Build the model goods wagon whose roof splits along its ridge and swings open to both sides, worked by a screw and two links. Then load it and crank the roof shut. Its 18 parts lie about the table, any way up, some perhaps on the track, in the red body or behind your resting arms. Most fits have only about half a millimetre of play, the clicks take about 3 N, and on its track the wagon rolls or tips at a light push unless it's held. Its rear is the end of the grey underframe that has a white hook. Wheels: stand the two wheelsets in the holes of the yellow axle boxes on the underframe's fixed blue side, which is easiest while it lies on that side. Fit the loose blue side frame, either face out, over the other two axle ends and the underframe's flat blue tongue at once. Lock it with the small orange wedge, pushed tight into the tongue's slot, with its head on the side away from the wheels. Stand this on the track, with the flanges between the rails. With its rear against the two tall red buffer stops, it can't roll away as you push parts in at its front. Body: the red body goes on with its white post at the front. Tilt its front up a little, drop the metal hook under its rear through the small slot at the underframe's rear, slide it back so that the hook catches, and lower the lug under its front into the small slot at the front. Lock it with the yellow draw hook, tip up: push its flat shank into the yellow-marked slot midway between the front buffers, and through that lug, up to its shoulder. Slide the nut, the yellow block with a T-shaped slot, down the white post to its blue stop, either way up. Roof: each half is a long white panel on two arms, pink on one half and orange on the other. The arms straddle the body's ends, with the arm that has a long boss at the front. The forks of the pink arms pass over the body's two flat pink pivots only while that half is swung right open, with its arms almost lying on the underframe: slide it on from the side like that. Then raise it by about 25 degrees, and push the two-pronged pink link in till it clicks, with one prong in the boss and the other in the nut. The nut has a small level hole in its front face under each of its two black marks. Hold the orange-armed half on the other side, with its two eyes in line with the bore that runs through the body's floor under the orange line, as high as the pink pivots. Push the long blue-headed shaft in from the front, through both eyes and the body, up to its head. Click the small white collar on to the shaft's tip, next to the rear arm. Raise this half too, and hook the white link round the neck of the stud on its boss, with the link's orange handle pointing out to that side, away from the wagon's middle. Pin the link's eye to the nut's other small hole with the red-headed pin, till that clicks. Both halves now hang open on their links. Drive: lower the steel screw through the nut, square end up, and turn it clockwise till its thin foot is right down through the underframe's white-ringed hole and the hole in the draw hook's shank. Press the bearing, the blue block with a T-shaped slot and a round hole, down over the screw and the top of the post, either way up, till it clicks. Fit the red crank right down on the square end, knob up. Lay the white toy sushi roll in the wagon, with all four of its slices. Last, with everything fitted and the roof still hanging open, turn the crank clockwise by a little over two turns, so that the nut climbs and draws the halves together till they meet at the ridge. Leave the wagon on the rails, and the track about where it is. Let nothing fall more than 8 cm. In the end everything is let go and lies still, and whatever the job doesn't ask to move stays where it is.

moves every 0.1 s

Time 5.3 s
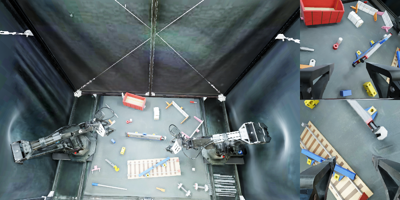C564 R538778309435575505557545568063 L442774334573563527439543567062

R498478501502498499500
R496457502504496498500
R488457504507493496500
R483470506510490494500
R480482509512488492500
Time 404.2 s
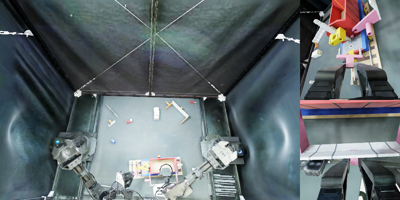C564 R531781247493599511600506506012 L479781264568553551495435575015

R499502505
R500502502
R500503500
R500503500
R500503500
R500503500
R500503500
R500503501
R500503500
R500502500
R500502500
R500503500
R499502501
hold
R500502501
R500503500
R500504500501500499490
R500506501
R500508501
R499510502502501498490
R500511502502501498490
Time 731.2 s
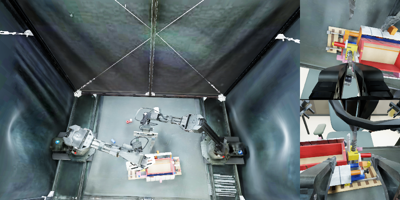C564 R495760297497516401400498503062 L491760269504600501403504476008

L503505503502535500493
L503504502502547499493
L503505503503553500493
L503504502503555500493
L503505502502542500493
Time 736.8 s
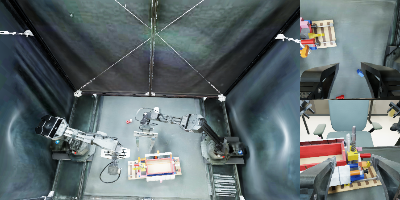C564 R495760297497516401400498503062 L459759286489599491599511501042

L482519517497510504505
L479523520496513504505
L481521521496511504500
L482523522495509504500
L480527523494511506500
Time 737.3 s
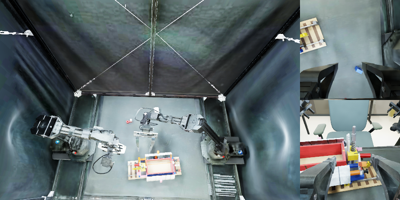C564 R495760297497516401400498503062 L453765293485598488598513482046

L480528524494510506500
L482530526493509506500
L483531526491509506500
L484532525491509507500
L484535524489508508500
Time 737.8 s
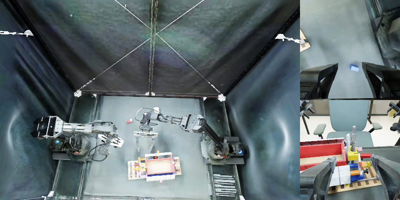C564 R495760297497516401400498503062 L446776305476595481591515461046

L486537522487508508500
L487535519488506508500
L492532517488507506500
L496529515488507504500
L498527514489507503500
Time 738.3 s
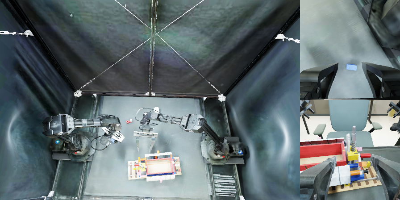C564 R495760297497516401400498503062 L444788313468590469583511445046

L499519509492503503500
L500515505493503502500
L501514504493504501500
L501515505493504501500
L501513504494503501500
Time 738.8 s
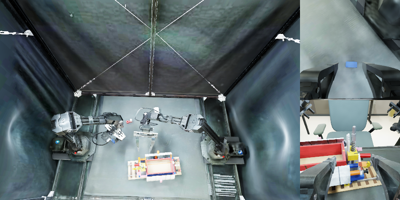C564 R495760297497516401400498503062 L445793316465587464578506438046

L500512504495502501500
L500511503495502501500
L500512503495502502500
L500509502496501502500
L499506501498499502500
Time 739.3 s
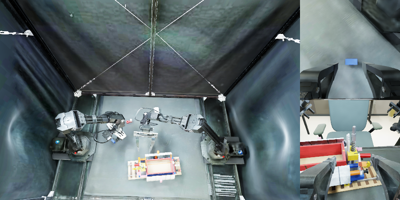C564 R495760297497516401400498503062 L446796317464585462575502434046

L497504499
L495503498
L495503498
L495503498
L496502498
L495503498
L495503499
L496502499
L496503499
L496503499
L496503498
L495503499
L496502499
L495503498
L496502499
L496503498
L496502499
L496503499
L494512497498500502500
L492520495498500503500
L491521495498499503500
L492519494498499503500
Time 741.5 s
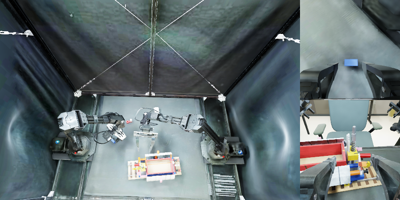C564 R495760297497516401400498503062 L445800317464585462576502435046

L493518494498500503500
L494516494498501503500
L494512496
L494511495
L493512495
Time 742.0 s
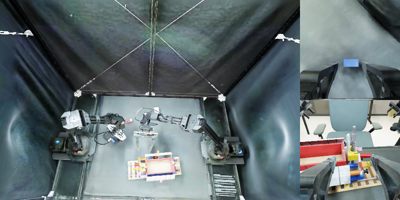C564 R495760297497516401400498503062 L444805316464585461576503435046

L494512496
L494509496
L494506495
L495503497499500502500
L497501498499499501500
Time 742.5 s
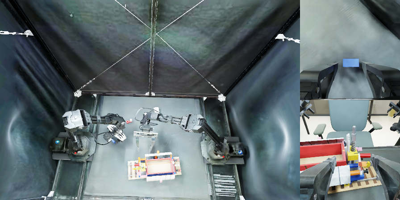C564 R495760297497516401400498503062 L444806316464585461576503435046

L497502498499500501460
L497502498499499501460
L497501498499500501467
L496502498499500501474
L496502499499500501474
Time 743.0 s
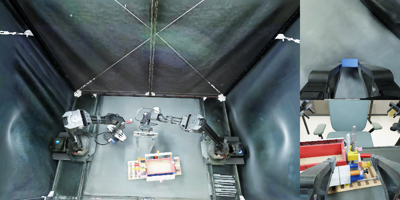C564 R495760297497516401400498503062 L445806316464585461576502435027

L496502498499500501474
L497502498
L497502498
L497502498
L496502498
L496502499
L496502498
L496502498
L496502498
L496502498
L496502498
L497502498
L497502498
L496502498
L496502498
L496502498
L500490492503504496490
L504479487506509491490
L507474483510513489490
L506476484511513489490
L505479485512513489490
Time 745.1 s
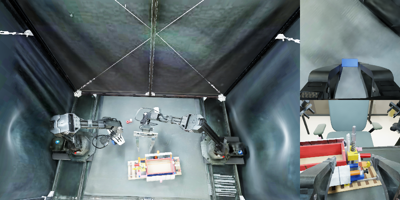C564 R495760297497516401400498503062 L447797311473593477566500424027

L504481487513513489490
L505483487513513489490
L506483487513513489490
L506483486512513488490
L506482485511513487490
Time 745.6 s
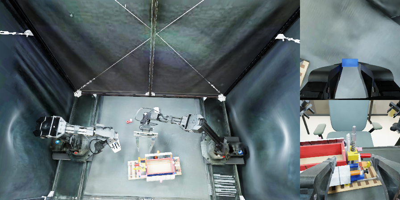C564 R495760297497516401400498503062 L450787305490600499550504414027

L508482485510512486490
L509481485510512485490
L509481484509511485490
L510481484509511484490
L512481482508511484490
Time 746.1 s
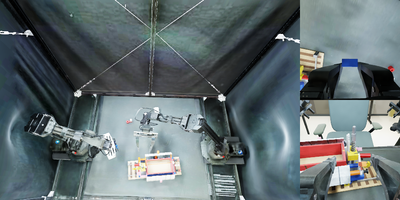C564 R495760297497516401400498503062 L453777298517598512537505407027

L513480482507511483490
L515479480506511482490
L516479479505510482490
L518478477505510482490
L520477476504510481490
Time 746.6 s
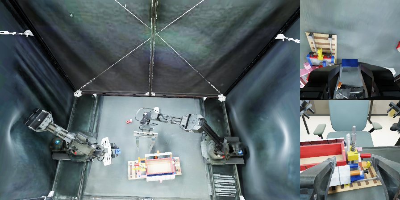C564 R495760297497516401400498503062 L459766289546588514524503403027

L523477474503509481490
L526476473503509480490
L528478472502508481490
L531480471502507483490
L528483474502506486490
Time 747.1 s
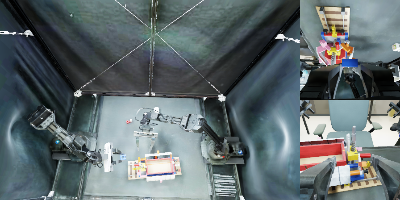C564 R495760297497516401400498503062 L469756279570571510515500401027

L532485475501505486490
L537486477501505485490
L538487479501504486490
L537492482501503489490
L535496486501502492490
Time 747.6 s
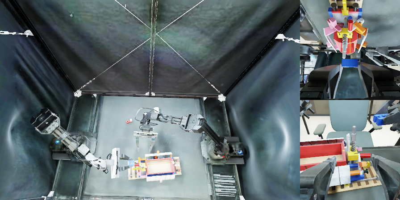C564 R495760297497516401400498503062 L481752271582557507510497401027

L532499491501501494490
L528499494500501495490
L521499494500501496490
L518500496
L516501497501499499490
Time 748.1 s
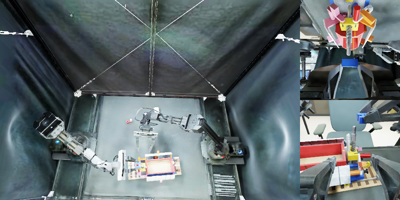C564 R495760297497516401400498503062 L490752269585552506509497400027

L515501498
L513502498
L513502498500499500490
L513502499
L510501499
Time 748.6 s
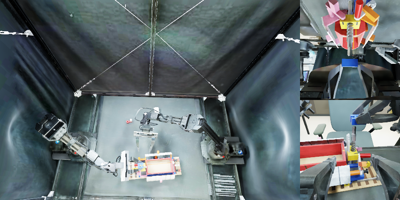C564 R495760297497516401400498503062 L493753268585552508510498401027

L507500499
L504499499
L502498498
L502498498
L502499498
L503499498
L503499499
L503499498
L503499499
L503499498
L503499499
L502499498
L503499499
L502499498
L502499498
L503499499
L506501499
L509503499
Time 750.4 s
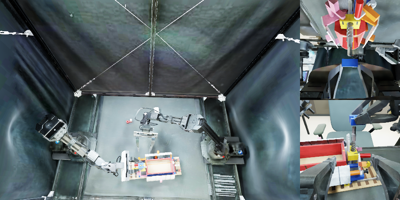C564 R495760297497516401400498503062 L494753268585552508510497401027

L507508500501500500490
L505509502
L503509501501500501490
L502511501
L502511501
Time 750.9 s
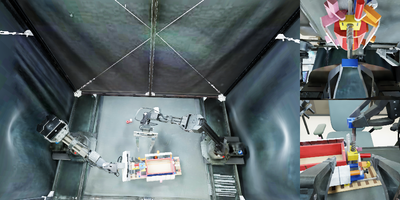C564 R495760297497516401400498503062 L495755268585552508511498401027

L502512501
L501512501
L502509501
L502508501
L502504500
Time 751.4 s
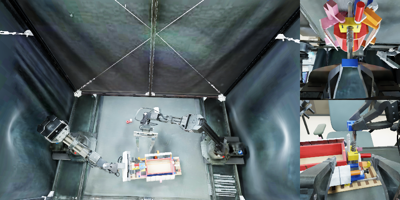C564 R495760297497516401400498503062 L495756268585552508511498401027

L502499499500500500490
hold
L502500499
L502500499
L502499499
L502499499
L502500498
L502499499
L502500498
L502500499
L502500499
L502500499
L502500499
L502499498
L502500499
L504501499
L506502499501501500490
L504507501
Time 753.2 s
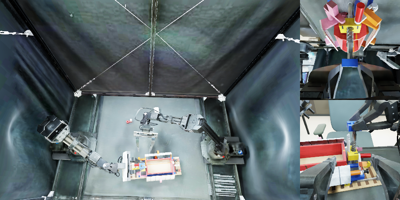C564 R495760297497516401400498503062 L495757268585552508510498401027

L503511501501500502490
L502510502
L501510501
L502510502
L502511501
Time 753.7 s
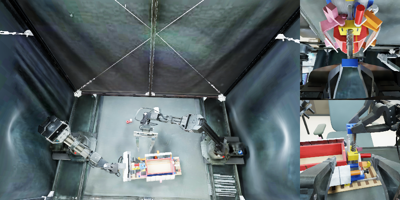C564 R495760297497516401400498503062 L495758268585553508510498401027

L501512501
L501512502
L501512501
L501509500
L501508502
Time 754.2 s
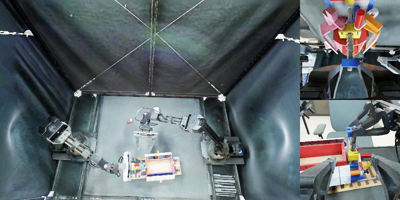C564 R495760297497516401400498503062 L496760268585553508510498401027

L501504500501500500490
L502500499
L502501499
L502501499
L502500498
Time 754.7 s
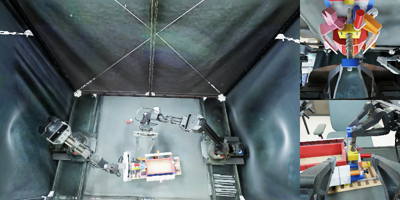C564 R495760297497516401400498503062 L496760268585553508511499401027

L502500498
L502501499
L502501499
L502501500
L502500499
L502501499
L502500498
L502500499
L502501499
L502501498
L502500499
L502501500
L502500499
L504503499499500500490
L505504499
L503507500
L501511501501501501490
L500512501
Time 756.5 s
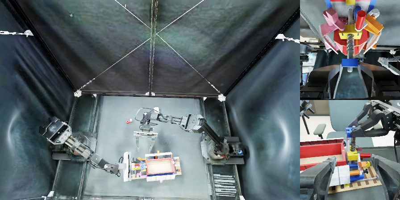C564 R495760297497516401400498503062 L496761268585552507510498401027

L500512501
L501511501
L501511501
L500512501
L501512500
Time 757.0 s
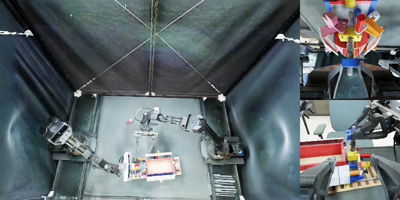C564 R495760297497516401400498503062 L496763268585552507509498400027

L500513501
L500512501
L500510501
L500506500
L501501499500500500490
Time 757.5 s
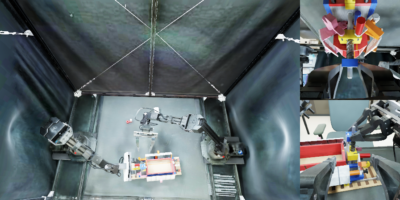C564 R495760297497516401400498503062 L496764268585552507509498400027

L501501498
L501502499
L502502500
L501502500
L501502500
L502502500
L502502499
L501502500
L501502499
L501502500
L502502499
L501502499
L501502500
L503504500
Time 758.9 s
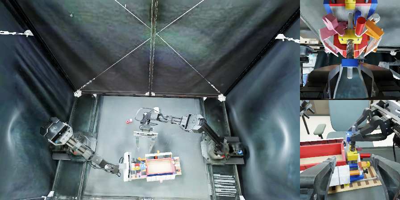C564 R495760297497516401400498503062 L496764268585552507509498400027

L504506500
L502508501501500501490
L500511501
L499513501501500503490
L499511501
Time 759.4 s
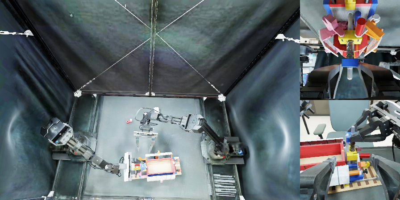C564 R495760297497516401400498503062 L496764268585551507509498400027

L499511501
L500507500500500501490
L500504500
L500504499
L500504500
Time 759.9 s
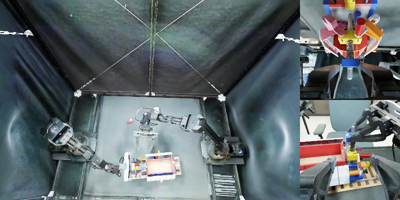C564 R495760297497516401400498503062 L496764268585552507509498400027

L500504500
L501504500
L501504500
L500505499
L500505500
L500505500
L500505500
L500504500
L500504500
L501505501
L500504500
L500505499
L500507500
L501510501
L500511502501499502490
L498513501
